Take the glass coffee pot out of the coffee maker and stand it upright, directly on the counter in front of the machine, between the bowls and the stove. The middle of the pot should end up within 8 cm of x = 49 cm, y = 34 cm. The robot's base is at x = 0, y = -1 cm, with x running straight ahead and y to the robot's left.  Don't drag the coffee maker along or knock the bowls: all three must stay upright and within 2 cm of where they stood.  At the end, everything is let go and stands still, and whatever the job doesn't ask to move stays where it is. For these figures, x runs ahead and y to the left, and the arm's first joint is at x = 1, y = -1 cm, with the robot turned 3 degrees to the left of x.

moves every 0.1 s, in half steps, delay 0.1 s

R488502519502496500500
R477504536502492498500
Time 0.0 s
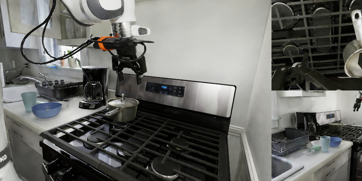C512 R496524392513597519419499559087e403426303

R455508572506484499500
R439510601508478499500
R422516629512472497500
R414518645512468497500
R410520652514464497500
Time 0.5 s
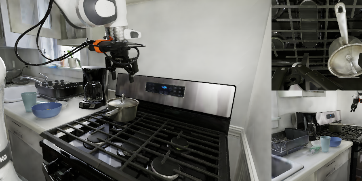C512 R486525407511596524413498550087e406426305

R410520654512462497500
R414518655512462497500
R417516659512464495500
R419514663512464495500
R419516665512462495500
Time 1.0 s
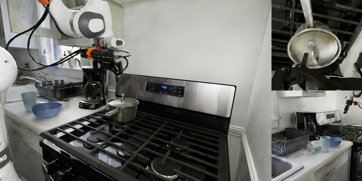C512 R466529434506594534404496529087e412424315

R420516667512462497500
R420518669512462497500
R420518671514462495500
R420518673514464495500
R422518670512464495500
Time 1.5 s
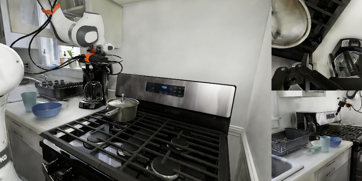C512 R448532462499591542400496505087e416425333

R425516664512466495500
R438514647512470495500
R446512632512474495500
R462508607510480497500
R472504588508484497500
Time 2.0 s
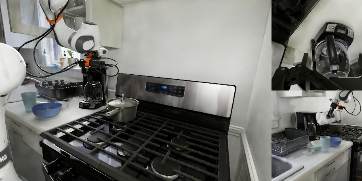C512 R434535485492588547401498486087e417429352

R486500561506488499500
R494496542506492499500
R499494528504496498500
R500492520
R501492516
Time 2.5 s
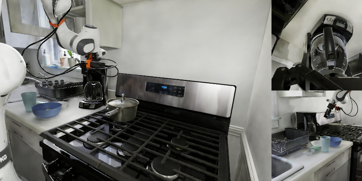C512 R431536493490587548402499481087e417432358

R501494514
R501496512
R499498510
R499500506
hold
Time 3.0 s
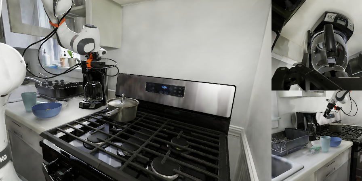C512 R431535494490587549402500480087e418433359

hold
hold
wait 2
R495512510500498500500
R490526523
R480552544500494500500
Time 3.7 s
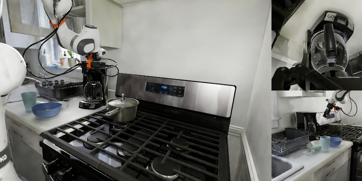C512 R431536495490587549402500480087e418434360

R472574562500492500500
R469594575500490502500
R470604586500490502500
R476600584502490502500
R483592581502490500500
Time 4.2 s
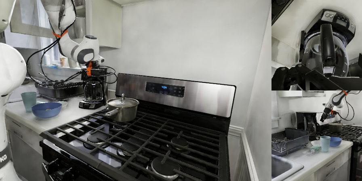C512 R425550504488587547403500474087e418441372

R488572567502494502500
R493556558
R496536544
R499520534
R500508522
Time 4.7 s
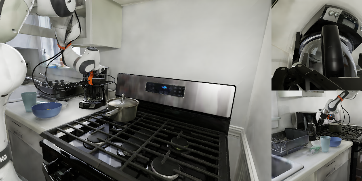C512 R423563513486587547404500471087e419452383

R501500514
R501496510
R499496506
R500496504
hold
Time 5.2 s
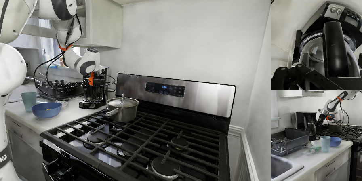C512 R422564515486587548404500471087e419454385

hold
hold
hold
hold
hold
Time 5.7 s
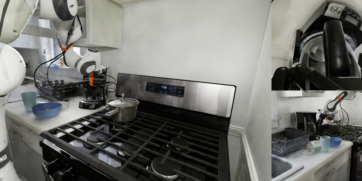C512 R423564516485587548404499471087e420454385

hold
hold
hold
hold
R500500500500500500460
R500500500500500500460
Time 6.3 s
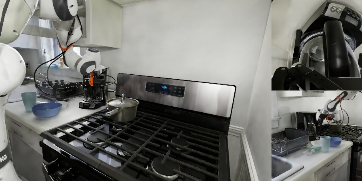C512 R423564516485587548404500471086e420454385

R500500500500500500460
R500500500500500500460
R500500500500500500460
R500500500500500500460
R500500500500500500460
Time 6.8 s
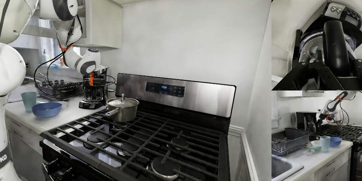C512 R423564516485587548404500471038e420454385

R500500500500500500467
R498502500500500500470
R498502500500500500470
R498496498500500500470
R498490496
R499484494
R499478494
R497476486
R496474480
R493472465
R490470451
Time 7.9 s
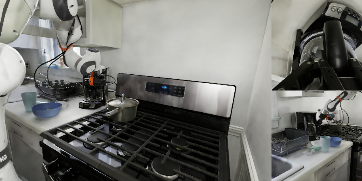C512 R423564516485587548404500471030e420453384

R484470428500506500490
R482472412500510500490
R476472391500514500490
R471474377500518500490
R467476356500522500490
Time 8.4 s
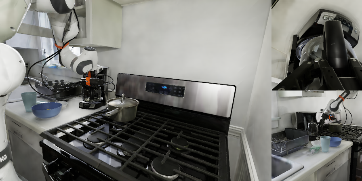C512 R420563507487587548404500473029e419448380

R464478344500524500490
R463478334500524500490
R467478328500526502490
R472480327500526502490
R476480327500526500490
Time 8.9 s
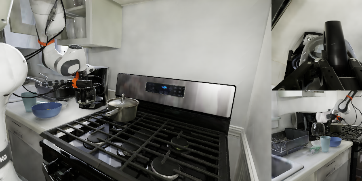C512 R413562486492587549401500485029e414438369

R479494337500526500490
R481504352502526500490
R490518393504520500490
R501528428506516501490
R512530461506512499490
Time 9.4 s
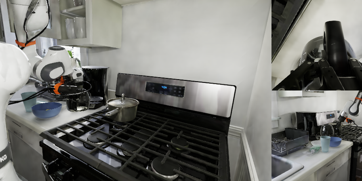C512 R406568462498588547400500496029e409433360

R520530484506508499490
R520522496506506499490
R516512501506506499490
R514504503508506499490
R510504501506504501490
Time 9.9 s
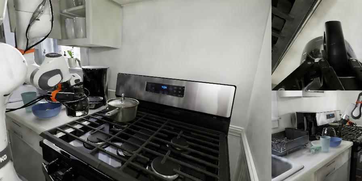C512 R407575458499588548400500498029e412435364

R510502499
R512500497
R512500495
R511500495
R511498493
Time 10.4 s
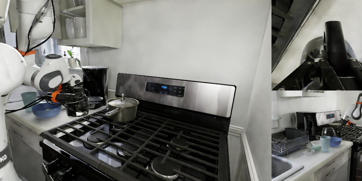C512 R407576459499587550400500498029e413436366

R511498493
R509498493
R507498493
R503498494
R500498496
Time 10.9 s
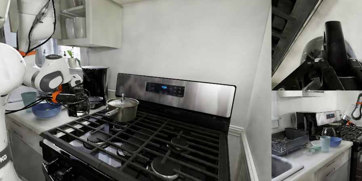C512 R408576459500586550400500500029e413436366

R498498496
R498498498
hold
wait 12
R498498500498500500540
R498498500498500500540
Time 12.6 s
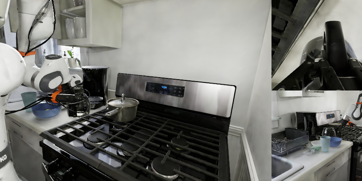C512 R408576458500586550400500500029e413436366

R500498502498500500540
R502500500498502500540
R505486488498502500540
R506470478498502500531
R503436462498500500521
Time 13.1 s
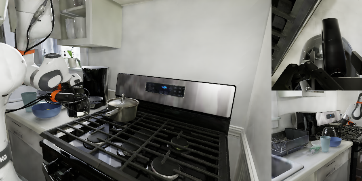C512 R408574458500587550400499500071e412435363

R503406450500498498511
R503382450
R500370452502494500500
R501404464500496498500
R509424469499498494500
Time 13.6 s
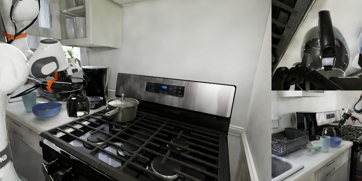C512 R406557453498586551400497500087e409427345

R519444472497500492500
R520470478497502494500
R515484487
R509496495
R506502499
